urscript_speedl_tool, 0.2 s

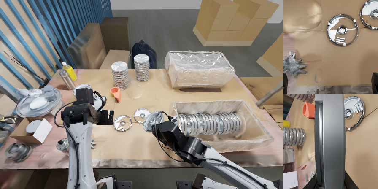R 69 598 290, -41 59 69, 62 74 -27, 20. L -204 540 316, 1 89 46, 100 0 -2, 98. Camera 838, 0 75 66, 100 0 0

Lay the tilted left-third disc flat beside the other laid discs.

speedl(in_tool([-0.105, 0.023, 0.099, 0.16, 0.00, 0.35]), a=5) # right
rq_move(255) # right
speedl(in_tool([0.000, 0.000, 0.000, 0.00, 0.00, 0.00]), a=5) # left
rq_move(0) # left
